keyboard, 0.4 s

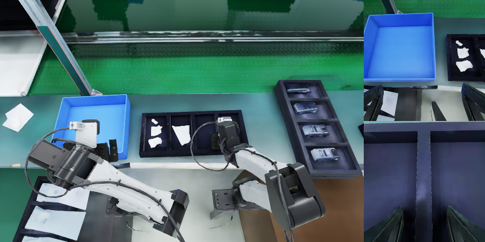R 181 830 408, -3 74 67, 100 0 5, 55. L -261 602 263, -10 70 71, 99 4 10, 98. Camera 859, 1 86 50, 100 -1 0

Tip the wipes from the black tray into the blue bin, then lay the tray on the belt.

R> f8 x1
